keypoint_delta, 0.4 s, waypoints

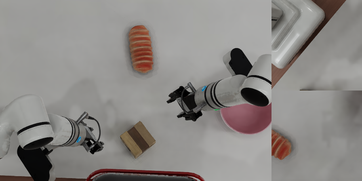R 107 935 197, -36 93 5, 58 26 -77, 39. L -106 937 118, 22 97 6, -61 9 79, 39. Camera 1061, 0 97 25, 100 0 0

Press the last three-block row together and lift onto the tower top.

done
